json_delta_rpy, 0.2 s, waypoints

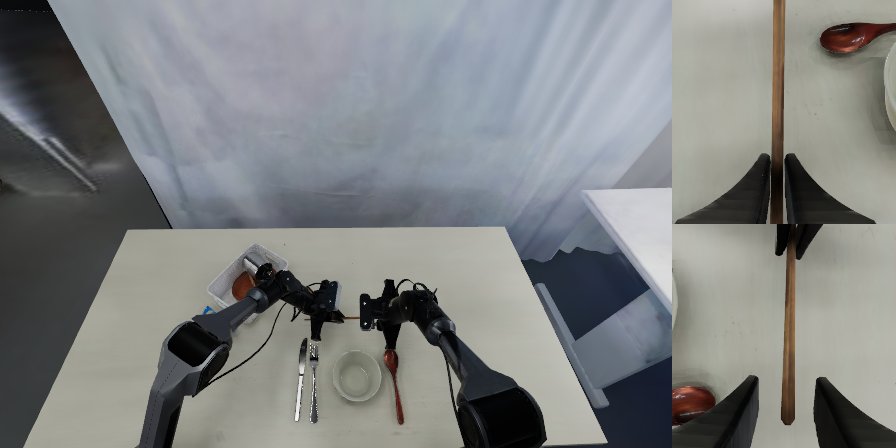R 327 -182 133, 31 21 -93, 95 -5 31, 30. L 352 -82 77, -4 -70 -71, -98 17 -11, 6. Camera -68 -34 955, 66 -4 -75, -3 -100 3

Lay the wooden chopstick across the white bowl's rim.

{"right": {"position": {"x": -11.0, "y": -27.0, "z": 24.3}, "rotation": {"roll": -0.2, "pitch": -0.2, "yaw": 0.3}}, "left": {"grip": 0.00}}
